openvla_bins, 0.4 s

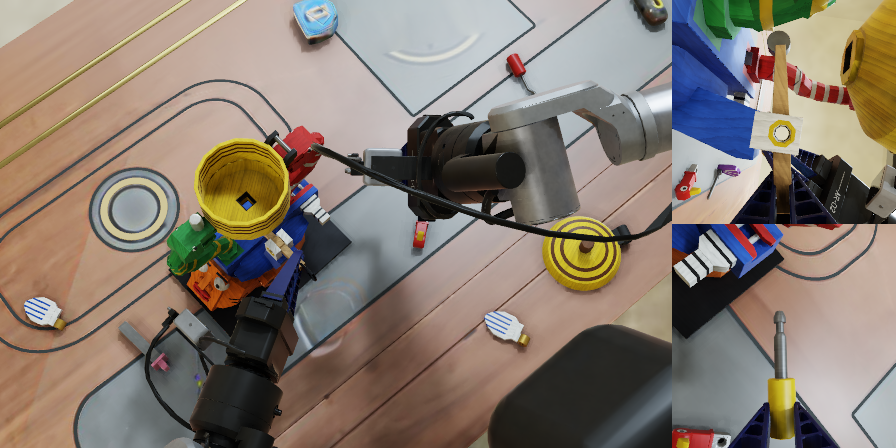R 74 -69 1180, -49 1 87, -1 -100 0, 16. L -48 42 1123, 28 -87 40, -12 -45 -89, 10. Camera 1201, 0 -34 -94

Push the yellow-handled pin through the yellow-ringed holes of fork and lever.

109 136 114 150 99 83 0 128 128 128 128 128 128 0
